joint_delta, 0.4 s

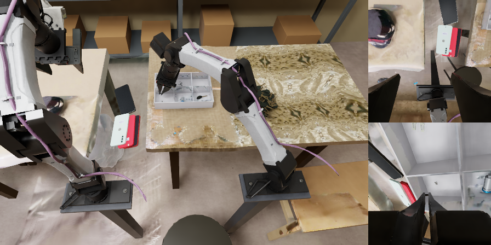R joints 40 143 133 -59 -1 59, 396 85 57, 26 24 -94, -27 -91 -31, 5. L joints 11 86 111 -87 4 9, 278 348 304, 47 2 -88, 2 -100 -1, 87. Camera -240 40 777, 55 -4 -83, -6 -100 1

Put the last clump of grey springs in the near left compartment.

R501490444556495483495 L500500500500500500501
